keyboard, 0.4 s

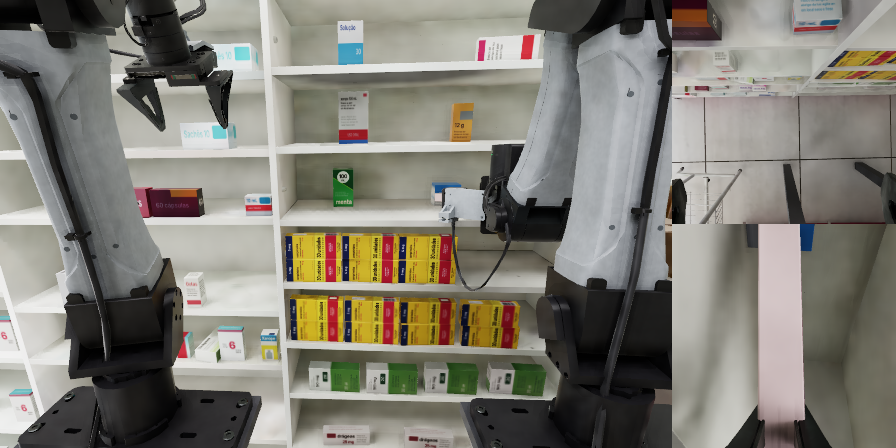R 313 133 646, 35 8 93, -4 -99 10, 14. L -224 -22 541, 3 90 44, 100 -1 -5, 98. Camera 173, 0 26 96, 100 2 0

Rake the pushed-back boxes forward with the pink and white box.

R> a41 r2 w28 k4 q2 l3 x4
